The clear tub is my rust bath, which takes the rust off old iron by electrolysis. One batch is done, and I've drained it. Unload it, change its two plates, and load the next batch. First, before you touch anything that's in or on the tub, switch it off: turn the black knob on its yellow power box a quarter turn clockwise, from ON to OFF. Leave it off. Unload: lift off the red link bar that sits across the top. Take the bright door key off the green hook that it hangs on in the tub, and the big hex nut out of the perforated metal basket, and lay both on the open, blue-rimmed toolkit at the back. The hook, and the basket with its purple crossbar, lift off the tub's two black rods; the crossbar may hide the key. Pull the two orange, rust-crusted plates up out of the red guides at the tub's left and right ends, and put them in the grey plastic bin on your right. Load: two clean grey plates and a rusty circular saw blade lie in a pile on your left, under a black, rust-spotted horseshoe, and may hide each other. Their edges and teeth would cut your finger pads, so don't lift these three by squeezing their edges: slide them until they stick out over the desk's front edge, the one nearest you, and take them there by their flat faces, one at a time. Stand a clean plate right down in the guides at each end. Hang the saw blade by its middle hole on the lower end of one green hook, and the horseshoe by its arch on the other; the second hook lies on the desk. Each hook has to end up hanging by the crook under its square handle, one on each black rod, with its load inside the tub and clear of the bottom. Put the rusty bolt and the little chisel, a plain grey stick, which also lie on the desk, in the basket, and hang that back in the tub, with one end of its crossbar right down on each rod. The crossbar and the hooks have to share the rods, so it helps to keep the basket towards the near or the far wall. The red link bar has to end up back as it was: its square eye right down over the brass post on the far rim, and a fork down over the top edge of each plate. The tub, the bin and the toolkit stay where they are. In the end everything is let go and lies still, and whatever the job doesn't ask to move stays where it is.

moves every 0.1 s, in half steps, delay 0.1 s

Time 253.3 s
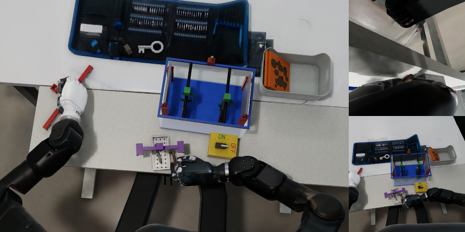C576 R501822294448568552424490436014e589773254 L418812344440570539553499585031e390779260

R500506500500500500495 L500510500500502500465
R500506500500500500495 L500504500500502500465
R500506500500500500486 L500500500502502500488
R500506498500500500487 L498498500502500500488
R500506498 L498500500500500500488
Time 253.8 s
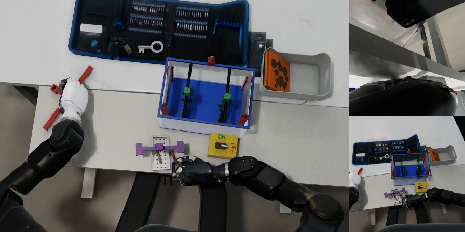C576 R501823294448567552424490436008e589774254 L418814344440570539554498584016e391780259

R500504498
R499504496
R500504498
R500504498
R500504498
R499504496
R501504496
R500504498
R500504498
R500504498
R502504498
R502504498
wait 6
R503490495 L500480500
R506476491 L500460500
R507466486 L504440501502504502490
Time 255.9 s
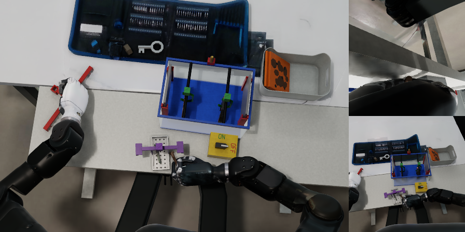C576 R501822294447567552424490436008e589774254 L418814343441571538554499584016e390779260

R506456491 L506424509506506501490
R502452489502502500496 L524430516511518502490
R500452490502504500496 L539438521515528503490
R487462495504512497496 L551446520511532504490
R476476501505520495496 L555448521507530505490
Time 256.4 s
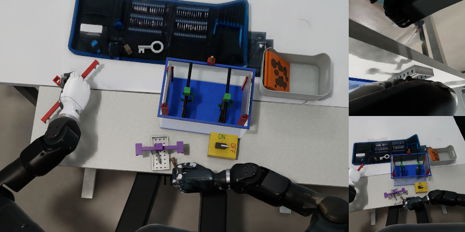C576 R502816289451569553422492438008e594771253 L424800345446568550565496576016e387773262

R475482497504514497496 L544458517507522503490
R472486493502512498496 L540448514504522501490
R471490498503518495496 L541440512498524500490
R466488495504516497496 L537432513500522500490
R471492500502508500496 L531424514502522500490
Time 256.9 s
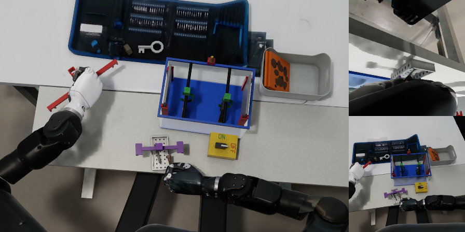C576 R497815289465570563412499452008e592773252 L435791347457568560580497560016e386766267

R479494508500506502496 L529430510500522500490e484426524
R487494515502506500496 L520434510502520500490e484422522
R490494510e489492517 L510444510504514501490
R493496514e491490516 L510456508502512502490
R496498519 L515468503498512500490
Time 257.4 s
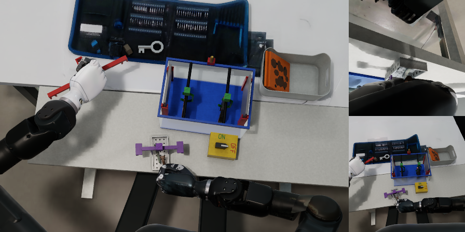C576 R493815289469570564410500455008e588775254 L440779348468569565589497546016e384753271

R496494521 L513470503498510500490e494448511
R495492517 L511472504500510500490e494444509
R495492515 L504470507502508502490
R495494513 L502476508
R496498511 L503488504
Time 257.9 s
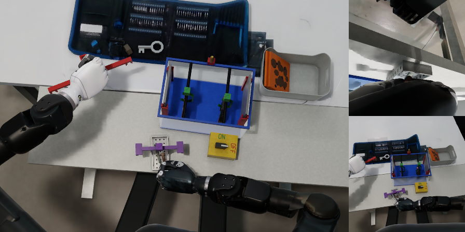C576 R493818292469570564410501456008e587775255 L443775349473571566592499539016e383745273

R496502509 L504494499e496474503
R498500509 L502494500e496468503
R497494505 L498488502
R497492505 L503486504
R497490505500502502514 L504492501
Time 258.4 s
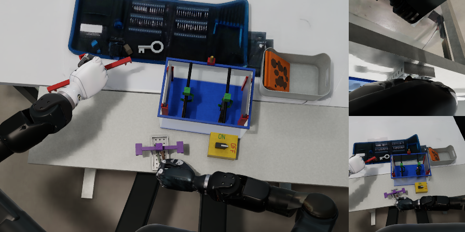C576 R493819293469570564410501456008e586776255 L442775349473571565592500539016e383741273

R497490505500502502514 L504492501
R497490505503500504507 L502494500
R499492504 L502494500
R498490502 L502494500
R499492504 L504496499
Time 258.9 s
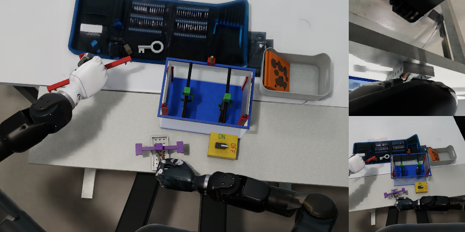C576 R493819293468569565410500456012e586776255 L442775349473571565592499539016e383741273

R499492504 L504496499
R499492504 L502496502
R499492504 L502496502
R499490504 L502496500
R499492504 L502496500
R499494504 L502496502
R501496504 L502496500
R500496502
R498494502
R498494502
R500494502
R500496502
R501496504
R499494504
R498494502
R498494502
R500496502
R500496502
R498496502
R499494504
R501494504
R500494502
R500496502
R498496502
R498494502
R498476502
R500462502
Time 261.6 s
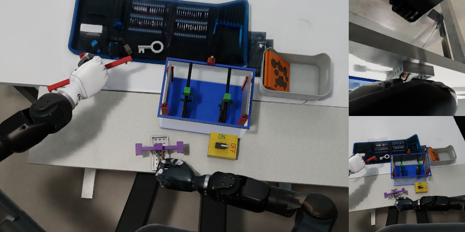C576 R493818293468569565410500456012e586775255 L443774349473570566592499538016e383741273

R500436492
R505422483500502498500
R508414488496514499508
R511414496491524498508
R517414511489528498511e501450535
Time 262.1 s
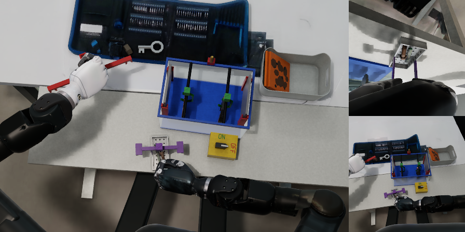C576 R494804291475573564407499464015e589770257 L443774349473570566592499538016e383741273

R519412523490528500509e496440542
R527420552493530497512
R530430565493528497510
R519458551497520496508
R507480535504512497505
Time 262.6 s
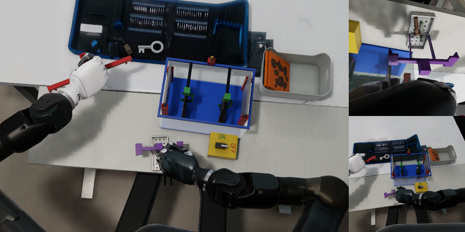C576 R499787298492580559401498489028e588760264 L443774349473570566592499538016e383741273

R500498518500506498500
R499502515498506498500
R499502515498506498500
R497498513
R498496509
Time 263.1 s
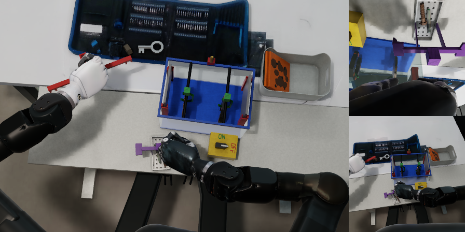C576 R500788303497581559400500495029e587758266 L443774349473570566592499538016e383741273

R499496504
R498496500
R498496500
R498496500
R498494500
R498494500
R498496500
R498496500
R498496500
R498496500
R498496500
R498496500
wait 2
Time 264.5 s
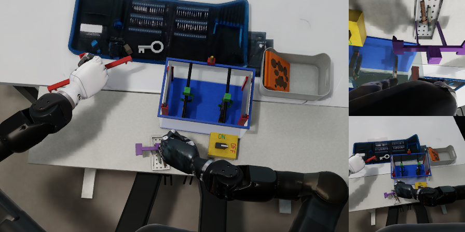C576 R500787304498581559400500496029e586758267 L443774349473570566592499538016e383741273

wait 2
R482500491
R466500483
R450502476
R448506476
R454508477500496500500
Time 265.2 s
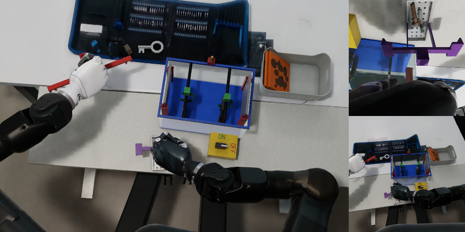C576 R494788302499581559400500498029e581760269 L443774349473570566592499538016e383741273

R474516485
R491524494
R500526498
R502524500
R502514500
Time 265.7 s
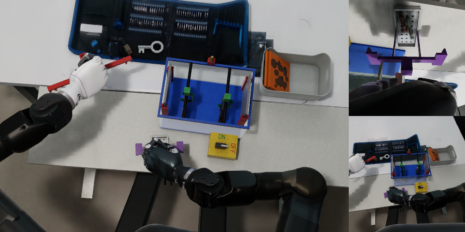C576 R490791299497580560400501495030e576763269 L443774349473570566592499538016e383741273

R502514498
R502516500
R502520500
R502520500
R502514498
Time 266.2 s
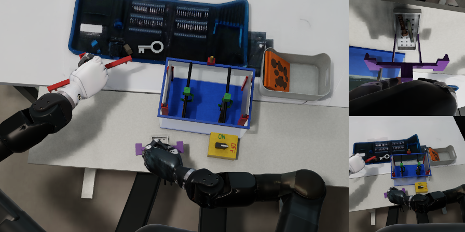C576 R490794299497580560400500495030e576765268 L443774349473570566592499538016e383741273

R502508500498500500467
R500504500500500500467
R502504502500500500487
R502504500500500500487
R502504500500502500487
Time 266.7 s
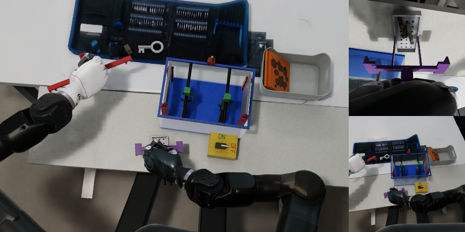C576 R489795299497581559400500495017e576766268 L443774349473570566592499538016e383741273

R502504500
R502504500
R502504500
R502504500
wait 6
R502480500
R502456500
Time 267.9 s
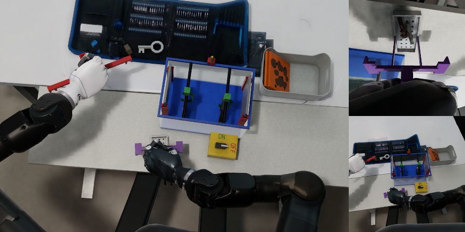C576 R490795299497581559400500496017e576765268 L443774349473570566592499538016e383741273

R502428502
R501404506504498501490
R517392511500500498490
R527388513493502495490
R541384522493504495490
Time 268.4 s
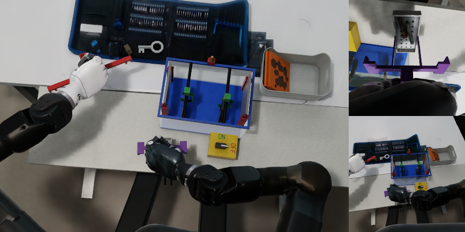C576 R493781298501586551400502498017e577754272 L443774349473570566592499538016e383741273

R548386525495506495490
R555392530494508493490
R557394529496506493490
R561396539499508494490
R562402542499510496490e543392473
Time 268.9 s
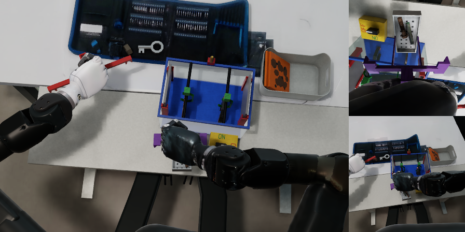C576 R505760301508592538400509501017e585731274 L443774349473570566592499538016e383741273

R562410553502510498490e539402470
R563412560505508497490
R552434565508508498490
R538454568508506500490
R525468554507504503490e505460487
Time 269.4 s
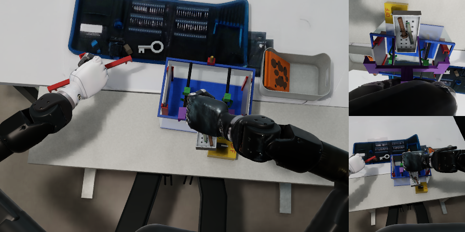C576 R519746314514592536401512508017e592715268 L443774349473570566592499538016e383741273

R516482558511504504490e502468491
R516488568519504502490
R510494559515504503490
R499508547513502505490e496500503
R492516540516500507490e496498503
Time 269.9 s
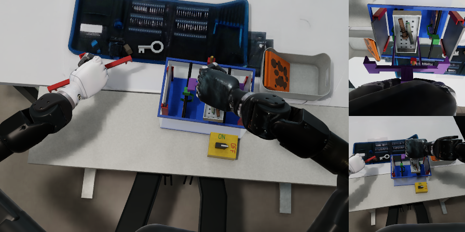C576 R524745329514589544401508514017e592713268 L443774349473570566592499538016e383741273

R497512537515500505490
R494504530513500505490
R492502522509500506490
R493506516507500505490e496484501
R495504513507500505490e496476499
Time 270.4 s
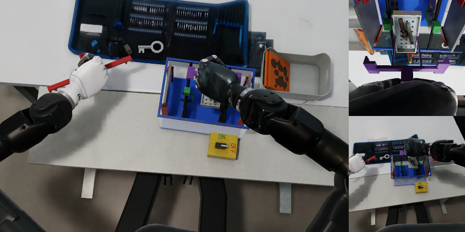C576 R523750337511584552401504515017e591715269 L443774349473570566592499538016e383741273

R496494511509500502490
R490488512511498504490
R490492510509498502490
R491500508507498503490e496492501
R493498507507498503490e496488501
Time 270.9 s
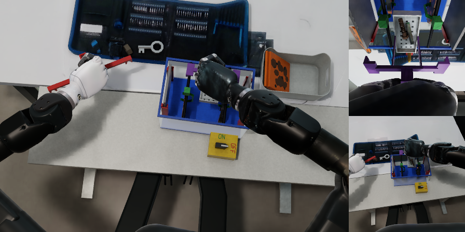C576 R523753339511582556401502516017e590714269 L443774349473570566592499538016e383741273

R495490505
R493478504505498503490
R493478504505498503490
R492480502
R492480502
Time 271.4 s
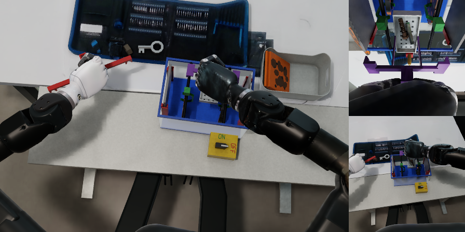C576 R524755340511582556401502516017e590714269 L443774349473570566592499538016e383741273

R492480502
R492480502
R492480502
R490480502
R492484502
R496490501
R498494500
R496494501
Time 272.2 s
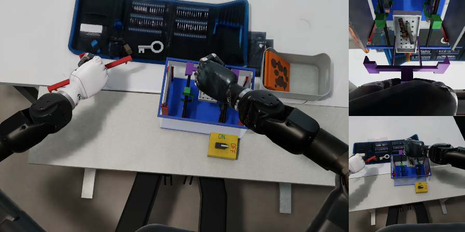C576 R523753340510581557401501516017e590714269 L443774349473570566592499538016e383741273

R496494501
R498496500
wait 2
R498520500501500504490
R498544502501498506490
R502570500
R503582495
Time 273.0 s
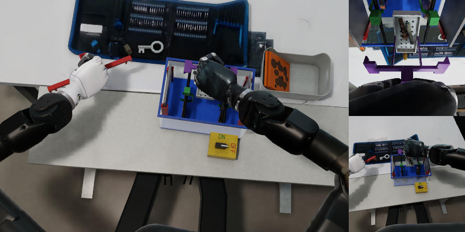C576 R522755341507580560401498515017e590716269 L443774349473570566592499538016e383741273

R501580496
R499572494
R499552494
R502544498
R502538500
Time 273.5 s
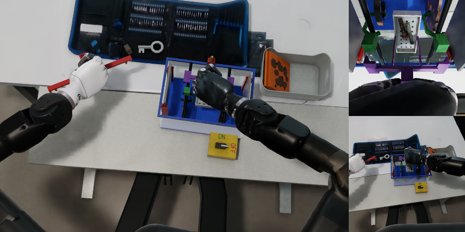C576 R522770340507581559401498514017e590725270 L443774349473570566592499538016e383741273

R502538498
R501528496
R502524498
R500522500
R500522500
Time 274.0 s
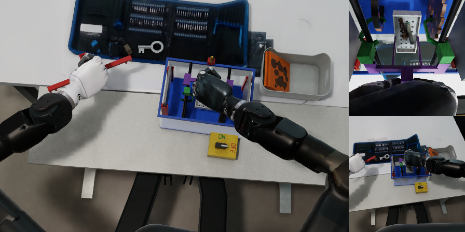C576 R522775341507581559401498515017e590729271 L443774349473570566592499538016e383741273

R500522498
R502524498
R502524498
R502518498
R502512498
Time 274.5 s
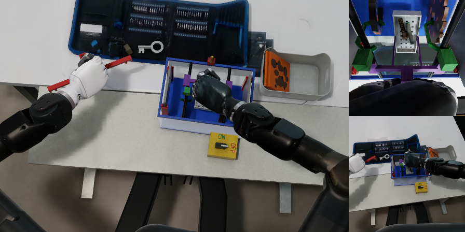C576 R522778341507581559401498515017e590731271 L443774349473570566592499538016e383741273

R502508498500500498523
R502508498500500498523
R500506498498500500514
R500506498498500498505
R502506498
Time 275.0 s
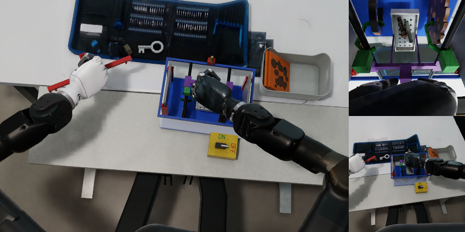C576 R522779341507580559401498515030e590731271 L443774349473570566592499538016e383741273

R502508498
R502508498
R502508498
R501508496
R501508496
R502506498
R502506498
R502506498
R502506498
R502506498
R502506498
R502506498
R500504498
hold
R500480498
R502458500
R507436494499508504507 L524488499499504496490
R514424489500516508507 L549478498498510492490
R526446478500520510511 L567472498500512492490e524484528
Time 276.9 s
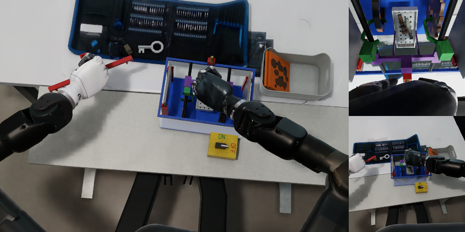C576 R523772340508582556402497519032e591728270 L444773348475571566593498538016e383741274

R539468470498520511510 L577476498500512492490e530486535
R545486462494520511506 L581476498500514492490
R534496477495514507500 L553482499501510494490
R539500474495512507509 L553488497501508496490
R552502465494514509509 L565490497499508496490
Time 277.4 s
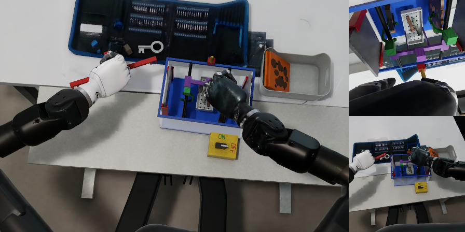C576 R530765333510584553406490533041e598725265 L460768348485573567595492529016e390739281

R565506458492516510505 L579486496499512496490e545492538
R550504473495512505500e537520464 L558488496502510498490e532488526
R550504473495510505507e537520462 L555486499502508498490
R556510466491508508507 L567488498502508498490
R569512459489510506505 L579486498502510498490
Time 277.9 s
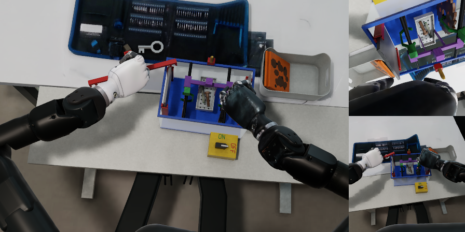C576 R540765326508587549411485543047e606727257 L473766347491573568597491522016e397738287

R550506473495508503500 L558490496500508498490
R548504476495508505507 L557492499500508500490
R555506470491508508507 L567492498500510500490
R570506465489510506505 L577490498502512500490e555484530
R552504475493506504500e528506456 L556492495502508500490e539482521
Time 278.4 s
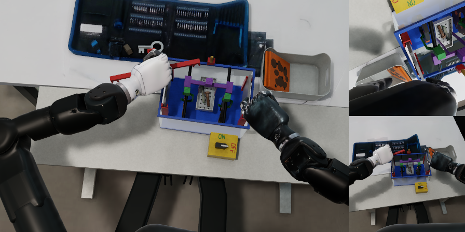C576 R553766319507591542415483550052e615726246 L488764347497573569598489515016e407739293

R550504477495506503505e525506454 L556490497502510502490
R559512471489508506505 L569490498502512502490
R572514465487510507500 L579488498502514502490
R553506479493508504500 L562492493500512502490
R549510482493508504500 L556492497503512504490
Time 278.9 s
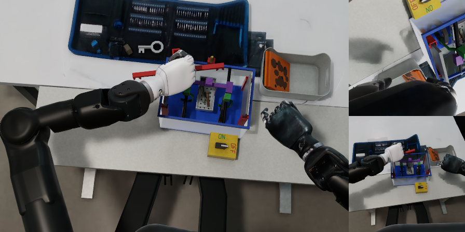C576 R565767312504594535418483555054e621726234 L503762346502572570599490507016e418736298

R545512479489506506500 L557494499503512504490e546474513
R551514479489508506500 L555494499503512504490e543468512
R544508485493506504500 L552492495503512504490
R532508485493504504500 L540490498502508502490
R522508489496504503500 L532496497500510502490
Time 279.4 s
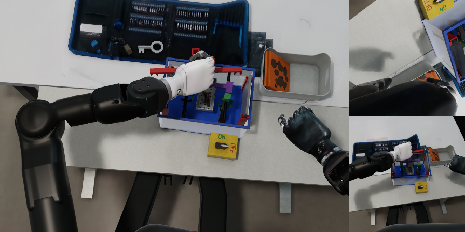C576 R574769308501596527421484559054e623724227 L514762346506571571600494498016e427731301

R519512492 L526500497501510504490
R515512493 L522500498501508504490e519472502
R513512493496502501500 L522500498500508502490e519468502
R511510494 L519494502503506504490
R511510494 L518494500503506504490
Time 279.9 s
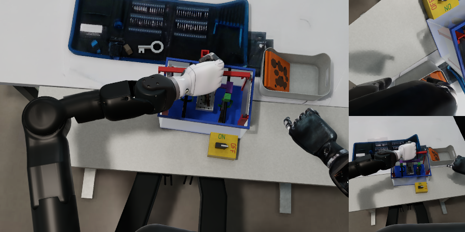C576 R577771307500596526422483561054e624724225 L519763346508571570600497491016e432727302

R511512492 L520498498500508502490
R509510494 L514498497
R505506495 L506500499e506486499
R504502497 Le504486499
R502502498
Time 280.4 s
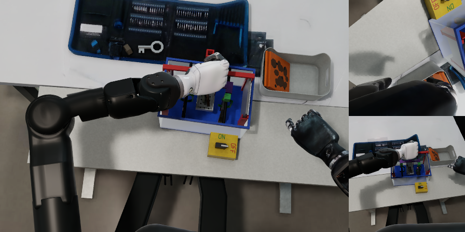C576 R578772307499597526423483561054e625724224 L522762346510571570599499488016e434725302

R502502498 L504496499
R502502498 L504498499
R502502498
R502502498
hold
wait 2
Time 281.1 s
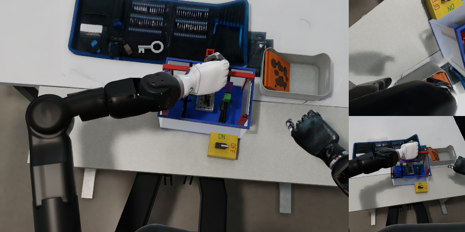C576 R579772306499597526423483561054e625724224 L522762346510571570599499488016e434725302

hold
L506504499
L512508498502502498490
L508514498
L502518500
L498522498e502498500
L498522500e502494500
